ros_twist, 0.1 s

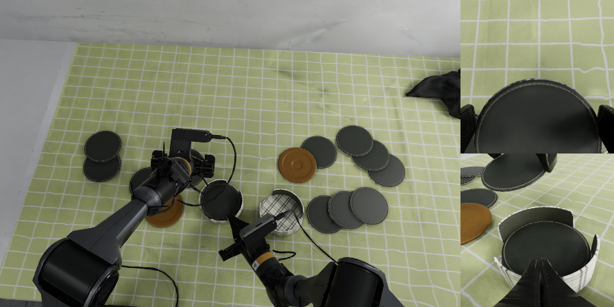R 255 44 45, 77 55 -32, 57 -82 -2, 0. L 391 167 86, 55 0 -84, -3 -100 -3, 97. Camera 17 44 931, 43 1 -90, 5 -100 1

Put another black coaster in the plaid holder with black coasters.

right_twist: {linear: {x: 0.000, y: 0.000, z: 0.000}, angular: {x: 0.00, y: 0.00, z: 0.00}}
right_gripper: {position: 0.000}
left_twist: {linear: {x: -0.044, y: -0.084, z: -0.003}, angular: {x: 0.00, y: -0.04, z: 0.02}}
left_gripper: {position: 0.092}
